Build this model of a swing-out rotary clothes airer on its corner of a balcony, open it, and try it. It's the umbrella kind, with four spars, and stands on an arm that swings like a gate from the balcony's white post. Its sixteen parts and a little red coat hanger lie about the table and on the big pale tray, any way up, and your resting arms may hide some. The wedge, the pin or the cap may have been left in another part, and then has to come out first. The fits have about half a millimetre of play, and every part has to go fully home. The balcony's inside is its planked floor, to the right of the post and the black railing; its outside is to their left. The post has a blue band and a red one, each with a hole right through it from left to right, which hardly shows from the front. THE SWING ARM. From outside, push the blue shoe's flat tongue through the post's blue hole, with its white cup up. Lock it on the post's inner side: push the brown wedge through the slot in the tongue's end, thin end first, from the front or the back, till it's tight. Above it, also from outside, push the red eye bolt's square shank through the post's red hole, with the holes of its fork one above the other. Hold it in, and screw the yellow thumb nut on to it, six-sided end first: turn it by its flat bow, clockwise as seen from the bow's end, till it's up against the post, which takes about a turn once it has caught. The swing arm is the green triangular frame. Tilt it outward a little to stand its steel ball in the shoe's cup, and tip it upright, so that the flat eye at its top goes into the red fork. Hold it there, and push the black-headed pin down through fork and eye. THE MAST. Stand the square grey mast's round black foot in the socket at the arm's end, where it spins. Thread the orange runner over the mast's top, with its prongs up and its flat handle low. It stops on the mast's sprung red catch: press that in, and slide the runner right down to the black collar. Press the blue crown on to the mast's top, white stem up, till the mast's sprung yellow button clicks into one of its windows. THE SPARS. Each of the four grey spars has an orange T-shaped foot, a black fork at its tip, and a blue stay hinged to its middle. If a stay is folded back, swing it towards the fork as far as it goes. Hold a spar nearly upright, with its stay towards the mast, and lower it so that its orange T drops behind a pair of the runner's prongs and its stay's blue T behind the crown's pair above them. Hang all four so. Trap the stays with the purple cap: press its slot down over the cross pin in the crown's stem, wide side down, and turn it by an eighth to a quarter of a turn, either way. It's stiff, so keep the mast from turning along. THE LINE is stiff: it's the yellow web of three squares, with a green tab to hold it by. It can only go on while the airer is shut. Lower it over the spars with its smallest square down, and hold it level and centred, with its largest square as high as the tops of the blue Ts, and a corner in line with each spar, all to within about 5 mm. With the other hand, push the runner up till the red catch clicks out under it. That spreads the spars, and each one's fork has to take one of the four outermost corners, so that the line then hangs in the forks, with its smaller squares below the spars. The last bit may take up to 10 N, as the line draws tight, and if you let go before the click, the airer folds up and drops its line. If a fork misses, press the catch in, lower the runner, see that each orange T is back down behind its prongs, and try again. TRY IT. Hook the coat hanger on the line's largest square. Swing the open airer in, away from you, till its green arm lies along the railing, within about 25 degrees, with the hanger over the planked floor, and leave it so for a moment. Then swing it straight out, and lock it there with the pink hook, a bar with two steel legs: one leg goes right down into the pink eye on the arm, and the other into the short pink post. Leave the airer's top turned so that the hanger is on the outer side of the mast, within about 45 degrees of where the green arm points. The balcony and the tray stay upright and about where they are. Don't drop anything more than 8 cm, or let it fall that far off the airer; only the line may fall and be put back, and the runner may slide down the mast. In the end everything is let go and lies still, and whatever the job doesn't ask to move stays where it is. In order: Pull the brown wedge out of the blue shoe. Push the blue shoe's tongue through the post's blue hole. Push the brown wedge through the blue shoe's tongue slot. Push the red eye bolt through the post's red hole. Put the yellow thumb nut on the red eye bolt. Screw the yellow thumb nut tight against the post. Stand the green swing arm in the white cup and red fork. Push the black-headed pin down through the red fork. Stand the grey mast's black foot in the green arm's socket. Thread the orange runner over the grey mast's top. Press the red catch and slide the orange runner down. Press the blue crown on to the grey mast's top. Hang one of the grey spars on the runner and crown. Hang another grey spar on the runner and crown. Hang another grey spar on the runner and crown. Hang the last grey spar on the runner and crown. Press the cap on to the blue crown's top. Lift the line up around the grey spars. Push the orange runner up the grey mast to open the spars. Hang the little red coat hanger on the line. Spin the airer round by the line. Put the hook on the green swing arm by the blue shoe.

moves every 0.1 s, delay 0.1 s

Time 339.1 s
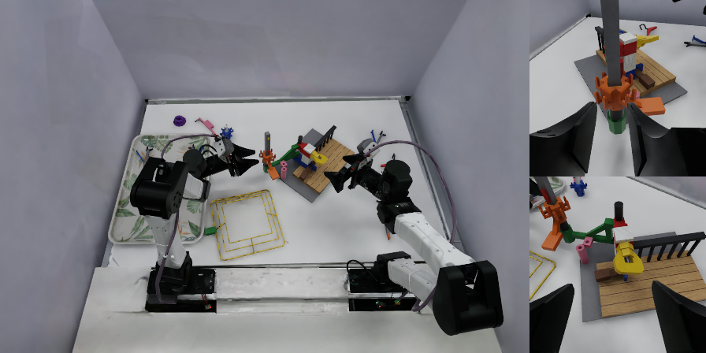C560 R555698377435516574575497566082 L496706391593491537537504407033

L500503500
L500503500
L500503500
L500502500
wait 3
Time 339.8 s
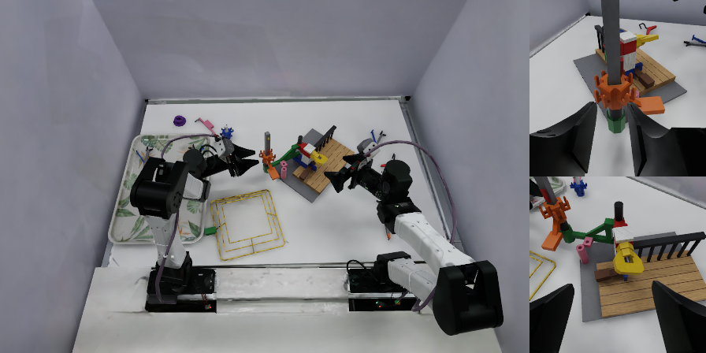C560 R555698377435516574575497566082 L496706391593491537537503407033

hold
L492491504497494500500
L484482508495487500500
L475478510492481501500
L469477513492477501500
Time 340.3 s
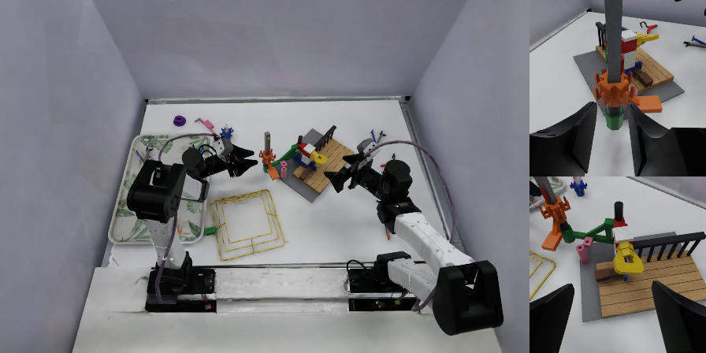C560 R555698377435516574575497566082 L494704391591493541541500409033

L468492518488475503500
L468507522484474504500
L472517533482474505500
L473520540483473506500
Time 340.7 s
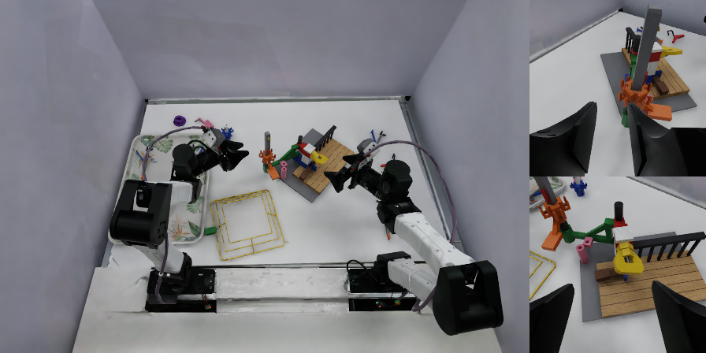C560 R555698377435516574575497566082 L486698394581498559559493419033

L476520548485475507500
L478519552487476508500
L483519546489480507500
L482525544488481509500
